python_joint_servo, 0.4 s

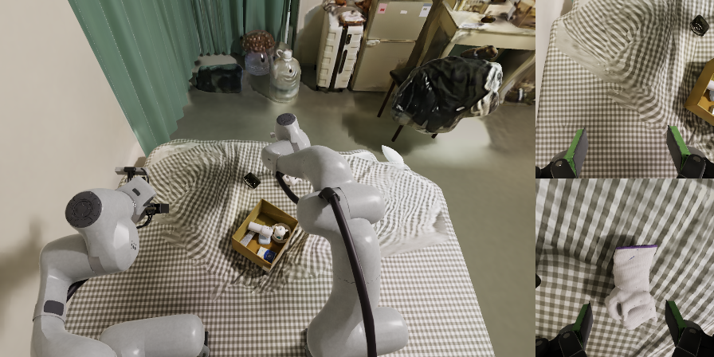R joints 8 39 3 -89 -12 133 2, 719 -149 117, 12 -9 -99, 29 -95 12, 82. L joints 6 -62 6 -161 1 127 10, 351 320 412, 48 1 -88, 1 -100 -1, 88. Camera -90 -16 1215, 56 -3 -83, -3 -100 1
right.servo_j([0.137, 0.689, 0.053, -1.557, -0.208, 2.327, 0.029])
right.gripper.move(0.082)
left.servo_j([0.102, -1.086, 0.102, -2.809, 0.021, 2.210, 0.167])
left.gripper.move(0.088)

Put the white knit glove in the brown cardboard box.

right.servo_j([0.134, 0.727, 0.051, -1.548, -0.212, 2.356, 0.035])
